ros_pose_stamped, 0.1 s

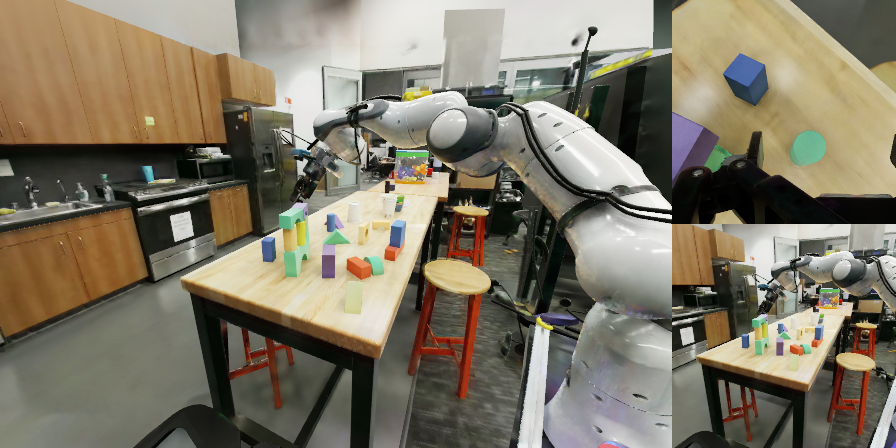R 819 -86 164, 29 53 -80, 87 -49 -1, 87. Camera 146 496 373, 60 -74 -31, -77 -63 0
pose: {position: {x: 0.8193, y: -0.0863, z: 0.1643}, orientation: {x: -0.819, y: -0.478, z: -0.272, w: 0.163}}
gripper: {position: 0.0875}

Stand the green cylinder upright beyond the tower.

finished: true
